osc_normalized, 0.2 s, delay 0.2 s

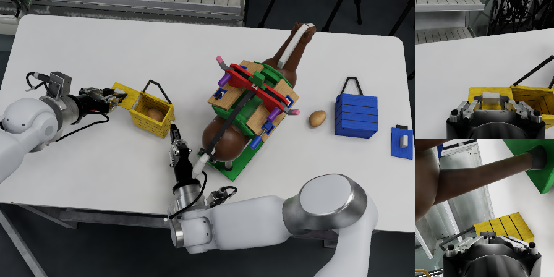R 596 68 82, 96 28 -9, -16 23 -96, 0. L 667 210 107, 59 -42 -69, -43 -89 17, 30. Camera 184 -41 1081, 35 1 -94, 4 -100 0

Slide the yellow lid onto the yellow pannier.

[0.000, 0.000, 0.000, 0.000, 0.000, 0.000, 1.00, 0.006, 0.020, -0.002, 0.013, 0.002, 0.038, 1.00]
